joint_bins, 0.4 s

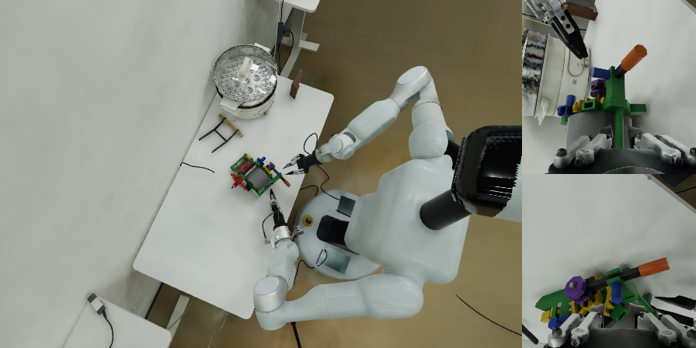R joints -42 26 -33 123 -117 24 -25, 401 -110 106, 58 41 -71, -56 83 2, 30. L joints -14 -60 122 -94 -6 8 -52, 427 -5 58, 53 -78 -33, -34 16 -93, 18. Camera 390 213 1336, 9 -21 -97, -93 -37 0

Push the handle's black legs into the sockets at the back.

141 139 149 133 175 155 88 84 128 128 129 128 128 127 128 48
